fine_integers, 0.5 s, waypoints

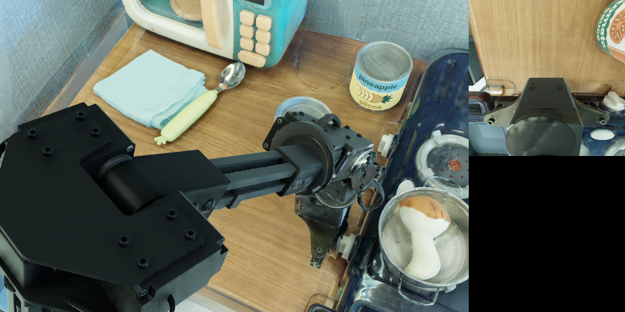R 300 -118 29, -2 -8 -100, 100 7 -3, 13. Camera 33 -148 594, 46 25 -85, 48 -88 0
30041,-11844,2870,21077,22716,-1203,1335

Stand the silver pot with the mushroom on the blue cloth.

29839,-11733,3042,21022,22883,-1383,2600
